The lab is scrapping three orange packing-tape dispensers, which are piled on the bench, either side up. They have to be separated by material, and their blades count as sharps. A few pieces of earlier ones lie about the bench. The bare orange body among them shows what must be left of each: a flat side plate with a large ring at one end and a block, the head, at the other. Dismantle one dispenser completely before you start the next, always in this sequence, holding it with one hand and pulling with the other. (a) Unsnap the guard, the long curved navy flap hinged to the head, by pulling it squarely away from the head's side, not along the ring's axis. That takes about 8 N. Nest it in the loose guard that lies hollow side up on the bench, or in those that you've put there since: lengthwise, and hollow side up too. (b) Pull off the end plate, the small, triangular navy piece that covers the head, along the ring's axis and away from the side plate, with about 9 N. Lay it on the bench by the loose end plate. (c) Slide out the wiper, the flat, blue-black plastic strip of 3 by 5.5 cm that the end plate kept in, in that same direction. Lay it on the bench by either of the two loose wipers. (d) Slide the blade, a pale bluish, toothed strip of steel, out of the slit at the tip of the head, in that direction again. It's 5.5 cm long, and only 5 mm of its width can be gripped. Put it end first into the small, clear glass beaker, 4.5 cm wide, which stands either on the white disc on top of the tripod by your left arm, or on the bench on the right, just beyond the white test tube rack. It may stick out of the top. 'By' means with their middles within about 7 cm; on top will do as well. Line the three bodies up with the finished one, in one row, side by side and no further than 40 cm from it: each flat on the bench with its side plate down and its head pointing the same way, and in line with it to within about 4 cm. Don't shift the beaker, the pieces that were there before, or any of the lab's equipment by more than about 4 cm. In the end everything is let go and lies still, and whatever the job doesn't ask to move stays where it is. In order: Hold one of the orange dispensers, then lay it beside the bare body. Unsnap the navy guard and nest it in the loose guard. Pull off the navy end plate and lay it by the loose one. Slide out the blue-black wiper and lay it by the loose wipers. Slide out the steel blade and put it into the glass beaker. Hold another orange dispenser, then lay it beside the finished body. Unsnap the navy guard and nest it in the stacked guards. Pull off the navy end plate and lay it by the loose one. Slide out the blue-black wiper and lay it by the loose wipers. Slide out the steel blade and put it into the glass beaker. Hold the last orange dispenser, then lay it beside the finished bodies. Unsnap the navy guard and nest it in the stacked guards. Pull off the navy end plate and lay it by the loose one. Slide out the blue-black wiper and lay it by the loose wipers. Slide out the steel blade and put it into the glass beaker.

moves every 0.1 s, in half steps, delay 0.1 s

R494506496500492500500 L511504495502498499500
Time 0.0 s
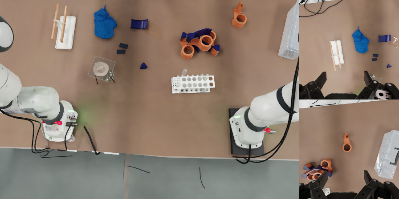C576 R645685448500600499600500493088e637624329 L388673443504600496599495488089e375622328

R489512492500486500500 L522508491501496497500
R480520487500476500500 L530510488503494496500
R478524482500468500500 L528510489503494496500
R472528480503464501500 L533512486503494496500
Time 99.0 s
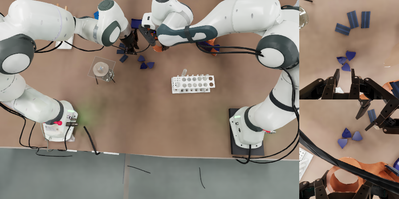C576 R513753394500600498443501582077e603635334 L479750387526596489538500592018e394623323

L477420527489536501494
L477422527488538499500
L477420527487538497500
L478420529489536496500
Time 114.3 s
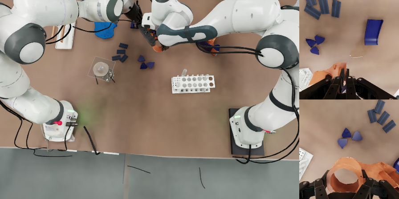C576 R513753394500600498443501582077e603635334 L493742417542591505501494600008e399628333

L510502502
L504500500
L502500499
L504500500
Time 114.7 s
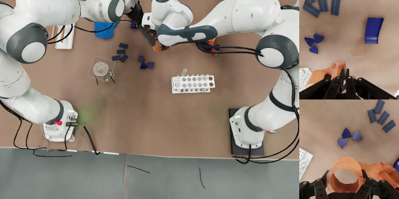C576 R513753394500600498443501582077e603635334 L494742418542591505501494600008e400629333

L509500500
L506502499500500500493
L502502499500500500493
L502500499500500500494
hold
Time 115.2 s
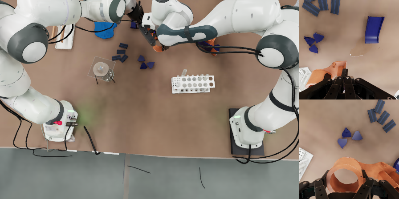C576 R513753394500600498443501582077e603635334 L495742418542591505501494600001e400629333

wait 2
L502488499
L502478499
L503460496
R499504498 L504448496
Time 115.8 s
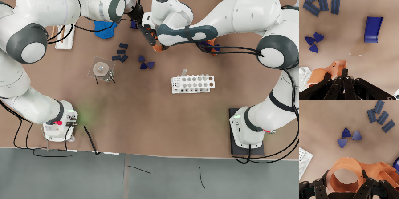C576 R513753394500600499443501582077e603635334 L495737417542591505501493600001e399628331

L503434496
L503426496
L500452496
L496486497
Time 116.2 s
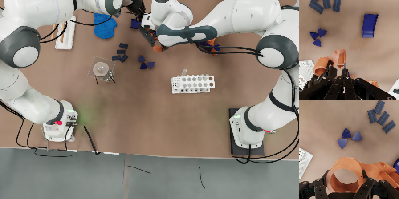C576 R513753393500600498443501582077e603635334 L496724417542591506501493600001e397626328

L496512500
L500506500
L499498498
hold
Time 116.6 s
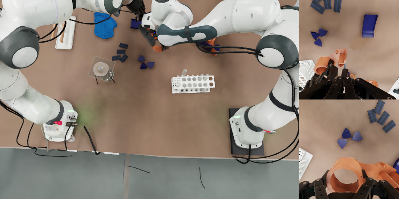C576 R513753394500600498443501582077e603635334 L496726417542591506501493600001e397625328

hold
hold
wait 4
R521502516500506500490 L486500485498508501500
R541506533499510498490 L470500470498516501500
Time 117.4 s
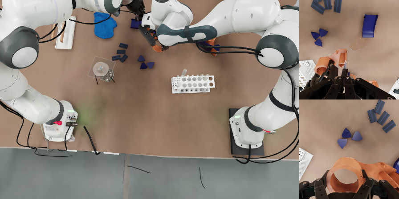C576 R514753394500600498444501583077e604635334 L495726416541591504504494600001e396625327

R556510546499510498490 L459498462496518500500
R553510543498510501490 L460498464496516500500
R552510541498510501490 L464500464498516501500
R555508544498510501490 L464500464498518501500
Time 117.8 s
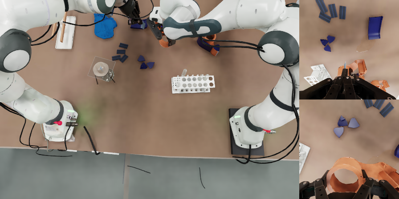C576 R526755404501600497452503588077e607635336 L487726408541591497516496599001e392622323

R554508542498512501490 L461500461497518499500
R552510541500512500490 L460498464496518500500
R530508525 L474500479497512499500
R531506527500506500490 L477500476497512499500
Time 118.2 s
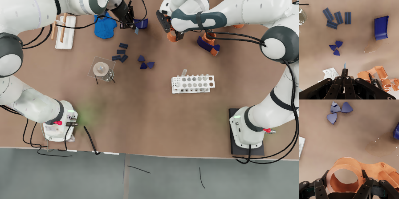C576 R536757413501600496459504591077e610635339 L479726401540591490528498596001e388620318

R539508534498508501490 L470502470497516499500
R558510550498512501490 L456500460497518499500
R536508532498506501490 L471496477499510498500
R526506525500506500490 L475500477497512499500
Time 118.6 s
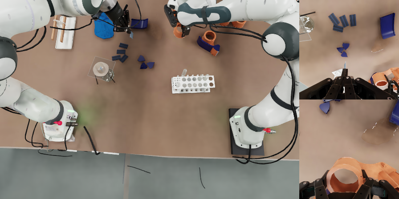C576 R545758420500600495466505594077e613636341 L472726394540590484539499592001e385619314

R536508532500510500490 L470504470497518499500
R560512549500512500490 L457500463496518500500
R536510533498506501490 L471496477497510499500
R527508527498506501490 L477498476497510499500
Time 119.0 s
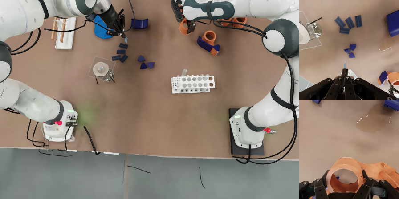C576 R554760427500600495472505596077e615637344 L466725388538590477549501587001e382618310

R534506532497508499490 L471504472497516499500
R558510550499512498490 L456502461496518497500
R536508533500506500490 L471498477499510498500
R528508526500506500490 L473498477499512498500
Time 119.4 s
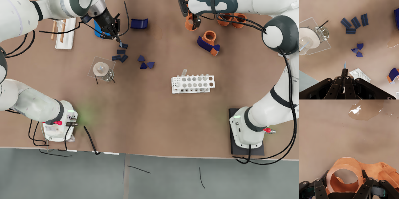C576 R563761435500600494479506598077e617639347 L459726382537588472558502581001e380617307

R536506533498510501490 L470502470496516497500
R558510550497512499490 L455502462495518498500
R536510532 L470500479499510498500
R527508527500506500490 L473498477499512498500
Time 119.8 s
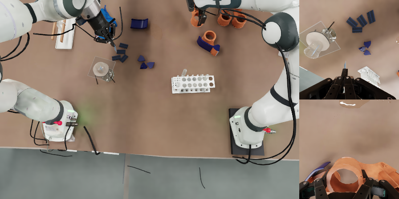C576 R572763442500600492485507599077e619642350 L453725376536587466565502576001e378617304

R536506533500510500490 L468502471496516497500
R561510550499512498490 L455502462496518496500
R536510532 L470500479499510498500
R525508528499506498490 L472500476497510499500
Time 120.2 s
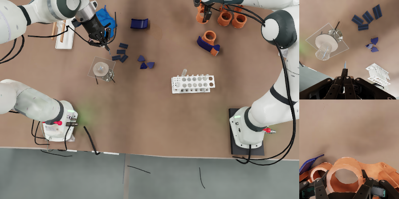C576 R581765449500600492492508599077e621645354 L447726370535585461573502568001e375616300

R537506535500510500490 L468500471496516497500
R559510547497510499490 L459500467496516496500
R538510532498506501490 L470500479499510498500
R520504522499504498490 L477500480499510498500
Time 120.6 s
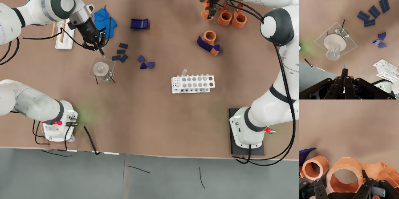C576 R589766456499600491499509600077e623649357 L440725364533583455579501561001e373616297

R518502518500506500490 L480502483499510498500
R529506523 L479502484497508499500
R524508522500504500490 L480500487497506499500
R512504514 L484500490
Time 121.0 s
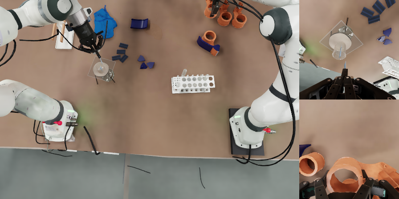C576 R594767460499600491502509600077e624651359 L437725360532582452583501555001e372616295

R507502510499502498490 L486500494500504500500
R512502510 L488500493
R512504512499504498490 L490500494500504500500
R512504512 L488502495
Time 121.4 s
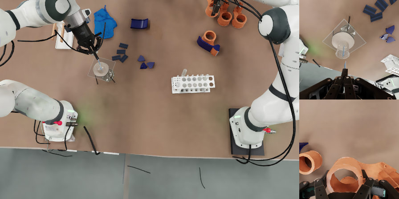C576 R596767462500600490505510599077e624653361 L435725358531581451585500553001e371617294

R512504510 L488502493500504500500
R508504507 L491500495
R504502503 L496500500
L497502504
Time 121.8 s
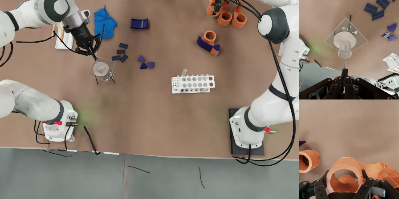C576 R597767463500600490505510599077e625654361 L434725357531581450585499552001e371617294

L497502504
L497502504
L497502504
hold
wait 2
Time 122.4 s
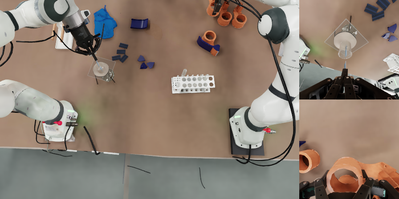C576 R597768463500600490505510599077e625655362 L434726358530581450585500552001e371617294

hold
R500520500 L495520494
R500542500 L491538487
R499556503 L492546488
R499550503 L498536496
R499532503 L503522501
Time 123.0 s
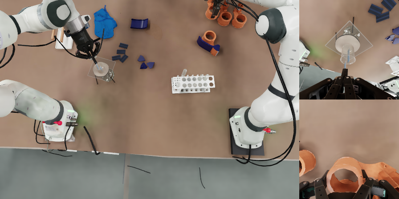C576 R597777462500599490505510599077e624658364 L432733356530581450585500552001e372616295

R499526503 L502520499
R499524503 L501516497
R499522503 L501512497
R499516503 L502510499
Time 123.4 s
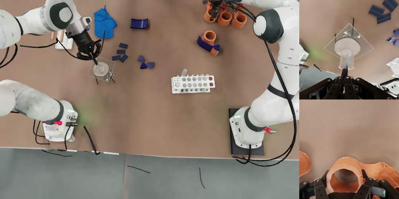C576 R597782462500599490504510599077e624661365 L432736356530581450586500552001e373616297

R501512502 L502510499
R501514502 L502508499
R499516503 L502508499
R499514503 L502508499
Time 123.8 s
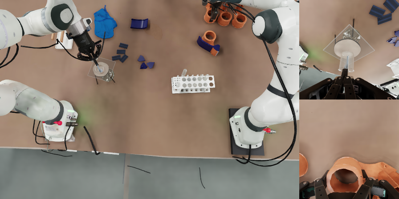C576 R597785462500599490504510599077e624662366 L432738356530581450585500552001e373616298

R499508503 L502506499
hold
R501500502500502500514 L502502499499500498514
R501502502500502500512 L501502497499500498514
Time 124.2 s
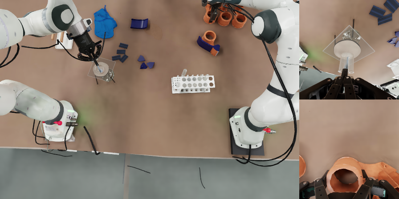C576 R597786463500600490505510599080e624663366 L432738356530581450586500552007e374616299

R498502501500500500512 L501502497500500500511
R498500501500500500505
R500500500
hold
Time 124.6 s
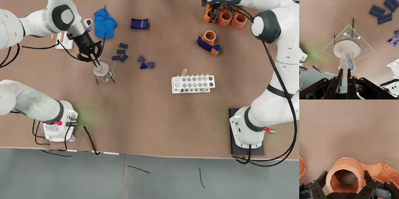C576 R597786463500600490505510599088e624663366 L433739356530581450586500552014e374616299

hold
hold
hold
R498470501 L500490500
R500440500 L500480500
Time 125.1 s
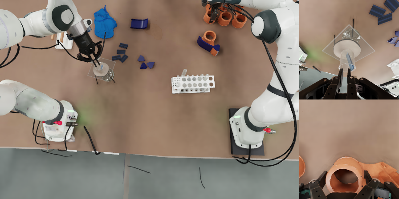C576 R597783463500600491505509599088e624661365 L433738356530581450585500552014e373616298

R501438497 L498478501
R499444485500502500500 L498482501
R497452479501504502500 L496484502
R496440478501504502500 L498482501
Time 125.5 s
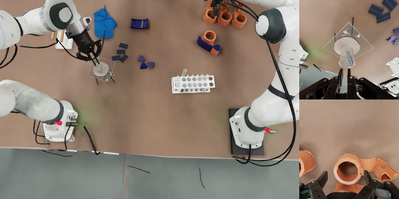C576 R597773462500600491506509599088e624656362 L433734356530581450585500552014e372616296

R498456479500520500500 L500476504500500500540
R499486480499534498500 L504474507500500500540
R498504483500538496500 L509470513504500498540
R497496484503538496500 L514468515506500499540
